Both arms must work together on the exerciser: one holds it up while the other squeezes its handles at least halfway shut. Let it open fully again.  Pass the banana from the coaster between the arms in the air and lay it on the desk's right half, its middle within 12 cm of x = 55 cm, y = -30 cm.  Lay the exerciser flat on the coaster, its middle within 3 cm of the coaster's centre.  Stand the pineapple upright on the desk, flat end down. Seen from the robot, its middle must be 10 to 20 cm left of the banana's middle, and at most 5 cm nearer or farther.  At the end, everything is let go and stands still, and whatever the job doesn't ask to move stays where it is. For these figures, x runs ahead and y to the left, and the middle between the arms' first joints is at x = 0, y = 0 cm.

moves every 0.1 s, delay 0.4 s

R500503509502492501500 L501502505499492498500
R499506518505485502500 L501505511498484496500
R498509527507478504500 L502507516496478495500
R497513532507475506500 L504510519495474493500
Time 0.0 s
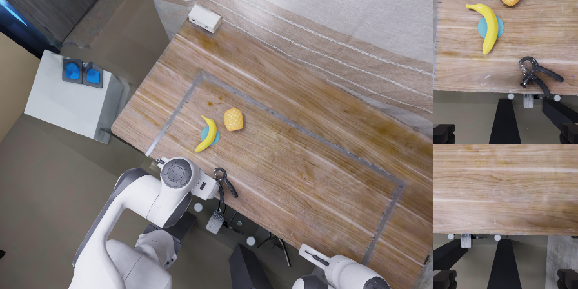C581 R582724192498600497586500450077e523637095 L475723259500600500587500451080e417637160

R497515534507474507500 L506511521494473493500
R499515535507474507500 L507512523494472493500
R499515536507474507500 L507513523494472493500
R500515536507474507500 L507513523494472493500
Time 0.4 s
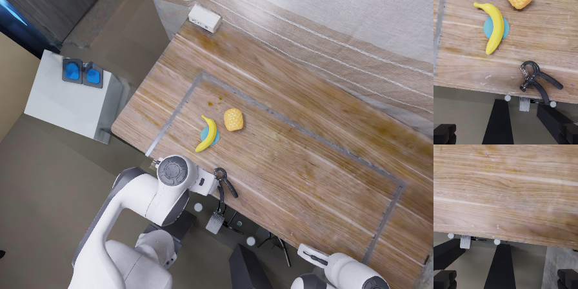C581 R581725196499600502592502462077e525636096 L474723261503600500593497462078e418636160

R500515536507473507500 L506514521494471493500
R500515537507473506500 L506514521494471493500
R500515537507473506500 L506515520494471493500
R500515537507474506500 L506515519494472493500
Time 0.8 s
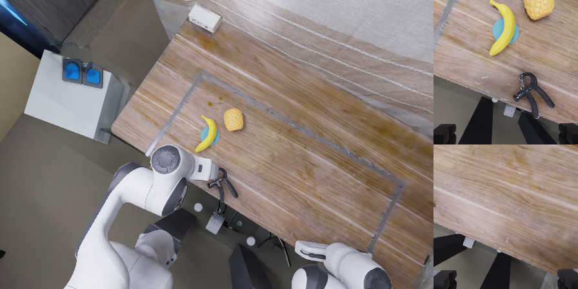C581 R580728204493599508599508487077e533633101 L475725266510599498599489488078e422634165

R500515537507474505500 L506517518494472493500
R501515537507474505500 L505518517494472493500
R501516537507473505500 L505519516494472493500
R501516537507473505500 L504520515494471493500
